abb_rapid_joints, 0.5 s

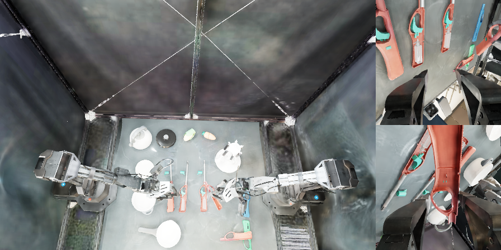R joints 2 -16 54 3 10 -129, -12 -104 124, -3 68 -73, -62 56 55, 38. L joints -4 -10 49 -4 7 -93, -37 77 120, -8 -70 -71, 10 -72 69, 38. Camera -206 45 1264, 42 -2 -91, 2 -100 3
T_ROB_R: MoveAbsJ [1.7,-16.0,53.5,2.6,9.6,-129.4], vmax, fine, tool0;
T_ROB_R: g_MoveTo 37.7;
T_ROB_L: MoveAbsJ [-4.4,-9.8,49.5,-4.2,6.7,-93.4], vmax, fine, tool0;
T_ROB_L: g_MoveTo 38.2;

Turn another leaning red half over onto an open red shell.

T_ROB_R: MoveAbsJ [0.8,0.1,56.9,0.5,-44.1,-99.9], vmax, fine, tool0;
T_ROB_R: g_MoveTo 31.3;
T_ROB_L: MoveAbsJ [-8.4,-5.1,63.2,-10.1,-45.1,-86.0], vmax, fine, tool0;
T_ROB_L: g_MoveTo 37.9;
